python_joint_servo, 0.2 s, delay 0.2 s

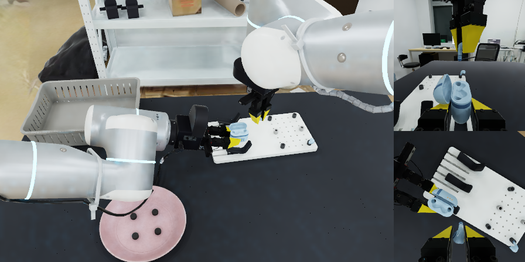R joints 45 -56 -26 85 -20 25 -2, 702 -114 146, 1 1 -100, 64 -77 0, 14. L joints 12 -63 -17 99 -49 71 137, 703 -58 72, 14 -95 -27, -99 -15 0, 22. Camera 81 34 704, 72 1 -70, 0 -100 -1
right.servo_j([0.780, -0.970, -0.446, 1.478, -0.346, 0.435, -0.041])
right.gripper.move(0.014)
left.servo_j([0.204, -1.103, -0.289, 1.723, -0.856, 1.235, 2.392])
left.gripper.move(0.022)

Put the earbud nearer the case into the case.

right.servo_j([0.803, -1.032, -0.418, 1.421, -0.325, 0.414, 0.000])
right.gripper.move(0.010)
left.gripper.move(0.000)
